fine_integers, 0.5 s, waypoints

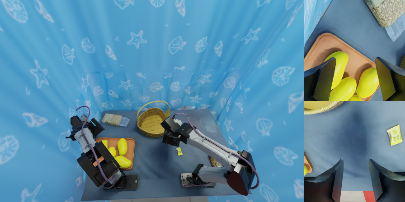R 188 -61 140, 38 8 -92, -20 -96 -17, 46. L 277 401 124, 60 5 -80, 55 -75 37, 69. Camera -122 57 893, 66 -2 -75, -3 -100 1
18822,-6101,13955,-29381,3542,-5623,4585,27682,40070,12416,26338,10112,9022,6894

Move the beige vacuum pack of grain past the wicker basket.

19973,-24126,21053,-29948,5923,-7742,4631,40057,39543,14696,22818,18564,12321,8536
